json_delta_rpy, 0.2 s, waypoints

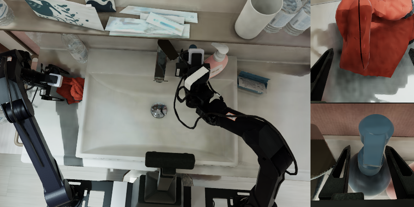R 479 -69 224, 94 6 -34, 6 -100 -2, 46. L 390 411 25, 2 -58 -82, -99 10 -10, 101. Camera 143 25 979, 21 1 -98, 6 -100 0

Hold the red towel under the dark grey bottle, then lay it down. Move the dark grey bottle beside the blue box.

{"right": {"position": {"x": 0.2, "y": -1.2, "z": -1.1}, "rotation": {"roll": -0.7, "pitch": 0.3, "yaw": 0.4}}, "left": {"position": {"x": 0.0, "y": -2.1, "z": -1.0}, "rotation": {"roll": -0.1, "pitch": 0.1, "yaw": -0.1}}}
